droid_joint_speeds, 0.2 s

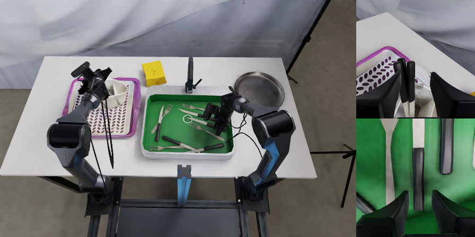R joints 26 105 -54 -1 46 -46, 283 -206 35, 0 -1 -100, 91 -41 0, 32. L joints -5 98 -61 77 26 -108, 466 371 194, 74 40 -55, 58 -79 21, 42. Camera -170 3 974, 47 -1 -88, -2 -100 0

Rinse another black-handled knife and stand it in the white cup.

[0.00, 0.08, 0.05, 0.00, -0.13, 0.00, 0.67, -0.12, -0.27, 0.07, -0.38, 0.16, 0.36, 0.58]
